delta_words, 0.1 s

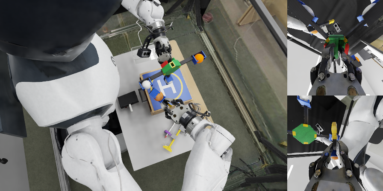R 84 648 156, -61 42 67, -63 25 -73, 10. L 107 640 327, 30 20 -93, 66 66 35, 10. Camera 1072, 0 96 27, 100 0 0

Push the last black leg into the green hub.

R right 4 up 25 away 17 tipaway 3 cw 2 tipleft 4 close 10 L up 2 tipaway 0 close 10
